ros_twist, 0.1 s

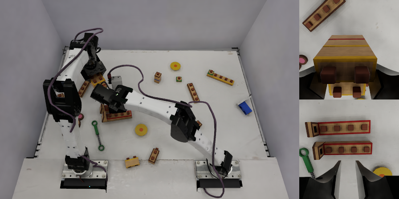R 261 165 112, 52 11 -85, 15 -99 -4, 26. L 436 295 136, 29 21 -93, 58 -81 -1, 64. Camera -167 21 965, 49 -1 -87, 0 -100 1

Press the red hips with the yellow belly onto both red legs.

right_twist: {linear: {x: 0.009, y: 0.010, z: -0.024}, angular: {x: 0.03, y: -0.02, z: 0.02}}
right_gripper: {position: 0.027}
left_twist: {linear: {x: 0.003, y: 0.005, z: 0.006}, angular: {x: 0.00, y: 0.00, z: 0.00}}
left_gripper: {position: 0.023}
